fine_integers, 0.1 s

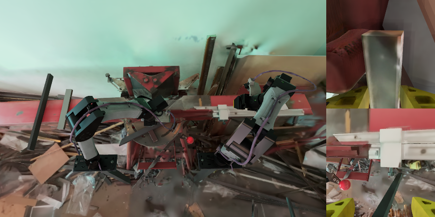R 215 -403 182, 33 25 -91, 2 -97 -26, 51. L 227 22 32, 29 -8 -95, -96 2 -29, 27. Camera -183 -44 919, 47 1 -88, -2 -100 -2
21487,-40298,18244,-28357,294,-4919,5068,22748,2206,3249,-20560,21337,-3962,2732

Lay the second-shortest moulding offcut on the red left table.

19736,-36018,19806,-27697,419,-5229,5144,22480,2161,4268,-20559,21335,-3962,0
